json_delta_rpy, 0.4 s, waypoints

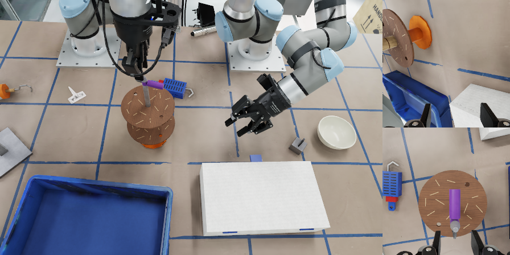R 444 -76 344, 0 0 -100, 98 -18 0, 40. L 504 187 163, 24 -70 -67, 21 71 -67, 60. Camera 878 10 813, -50 6 -86, 2 100 6

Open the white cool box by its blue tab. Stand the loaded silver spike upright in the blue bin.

{"right": {"position": {"x": 0.0, "y": -0.1, "z": 0.0}, "rotation": {"roll": -0.1, "pitch": 0.0, "yaw": 0.0}}, "left": {"position": {"x": 8.7, "y": 36.8, "z": -27.7}, "rotation": {"roll": 22.7, "pitch": -21.1, "yaw": 4.9}}}
